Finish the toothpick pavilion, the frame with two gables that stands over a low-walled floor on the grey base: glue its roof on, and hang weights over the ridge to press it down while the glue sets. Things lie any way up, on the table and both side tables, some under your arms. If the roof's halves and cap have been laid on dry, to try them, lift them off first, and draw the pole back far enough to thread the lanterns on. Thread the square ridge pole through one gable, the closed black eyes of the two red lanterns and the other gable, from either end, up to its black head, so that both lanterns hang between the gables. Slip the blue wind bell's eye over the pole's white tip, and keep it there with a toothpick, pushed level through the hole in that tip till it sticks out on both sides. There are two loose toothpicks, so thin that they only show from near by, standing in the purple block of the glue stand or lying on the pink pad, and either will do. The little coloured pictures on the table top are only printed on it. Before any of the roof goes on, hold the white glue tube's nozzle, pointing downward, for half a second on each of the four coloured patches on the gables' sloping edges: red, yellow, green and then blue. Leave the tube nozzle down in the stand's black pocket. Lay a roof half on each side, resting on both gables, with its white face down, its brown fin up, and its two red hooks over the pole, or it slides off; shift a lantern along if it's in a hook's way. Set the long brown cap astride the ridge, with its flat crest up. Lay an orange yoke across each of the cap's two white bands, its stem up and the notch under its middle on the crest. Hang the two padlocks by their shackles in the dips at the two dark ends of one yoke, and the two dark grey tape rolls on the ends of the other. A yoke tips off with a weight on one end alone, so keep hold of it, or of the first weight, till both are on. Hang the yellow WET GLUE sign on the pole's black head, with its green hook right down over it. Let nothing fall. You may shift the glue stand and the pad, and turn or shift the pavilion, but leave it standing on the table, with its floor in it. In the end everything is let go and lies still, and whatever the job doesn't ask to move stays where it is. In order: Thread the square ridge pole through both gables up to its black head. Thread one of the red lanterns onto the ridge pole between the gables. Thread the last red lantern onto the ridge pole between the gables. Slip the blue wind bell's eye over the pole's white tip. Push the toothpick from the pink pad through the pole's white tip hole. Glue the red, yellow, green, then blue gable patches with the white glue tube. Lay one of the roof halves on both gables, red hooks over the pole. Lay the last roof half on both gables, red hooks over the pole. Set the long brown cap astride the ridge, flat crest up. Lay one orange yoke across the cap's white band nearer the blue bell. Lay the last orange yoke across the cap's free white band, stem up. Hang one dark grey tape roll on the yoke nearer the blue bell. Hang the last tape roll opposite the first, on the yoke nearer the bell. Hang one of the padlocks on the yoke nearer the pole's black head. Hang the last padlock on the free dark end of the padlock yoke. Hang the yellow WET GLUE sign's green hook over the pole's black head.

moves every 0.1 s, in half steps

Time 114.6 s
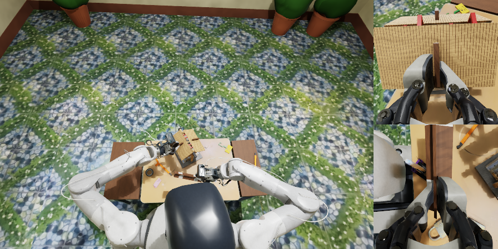C562 R516780307422562496505513599004e629722267 L493779357581542541545500411006e387721283

L500516498
L500516498
L500514498
L500514498
L500514498
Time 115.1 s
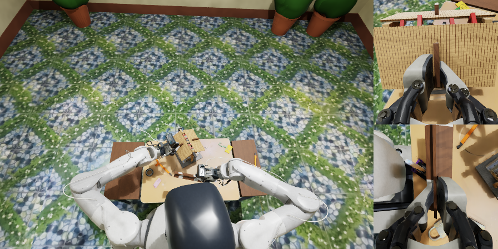C562 R516780307422562496505513599004e629722267 L493781357581542541545500411006e388722284

L500512498
L500508498
hold
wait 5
L498502498500500500514
L498502498500500500514
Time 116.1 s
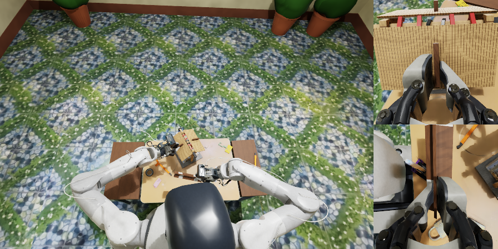C562 R516780307422562496505513599004e629722267 L493783357581542540545500410012e388723284

L500500500500500500511
hold
hold
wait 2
L482488493
L463478482
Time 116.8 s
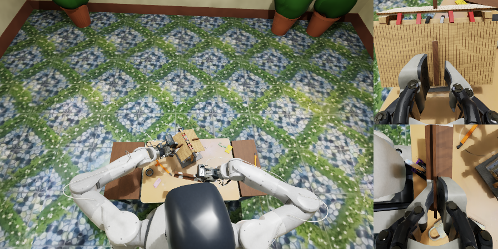C562 R516780307422562496505513599004e629722267 L491782356581542540545500411019e386721282

L456456466498504504500
L463440454496510508500
L482420429491522517500
L495410406487534525500
L504412390488542531500
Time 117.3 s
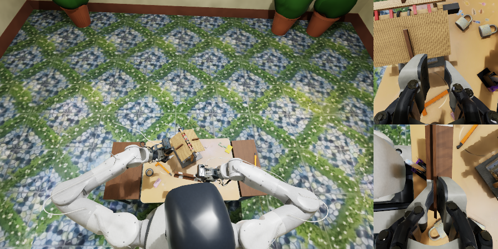C562 R516780307422562496505513599004e629722267 L484768337579558520527495404019e379711273

L502426382488546535500
L502454386488544531500
L500474398488540529500e509490516
L502498428491528521500e509502518
L508504456497518510500
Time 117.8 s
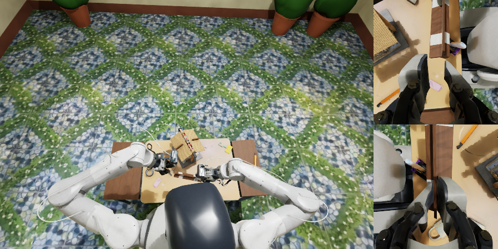C562 R516780307422562496505513599004e629722267 L484761313564576489498488401019e380705275

L501508478496508506500
L501502490
hold
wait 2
L508510498
L516520495
